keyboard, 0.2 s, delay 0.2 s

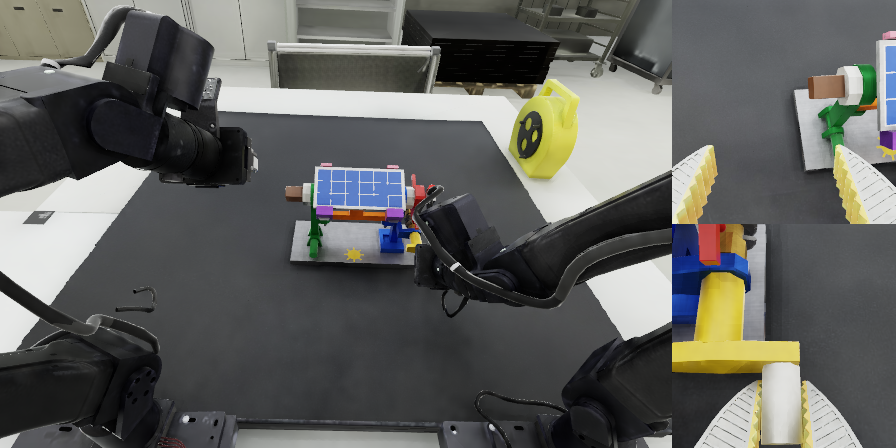R 189 452 435, 2 65 76, 100 0 -2, 14. L -135 271 433, 15 63 76, 99 -10 -12, 49. Camera 522, 2 65 76, 100 -4 0

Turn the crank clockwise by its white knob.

R> a1 r6 x4
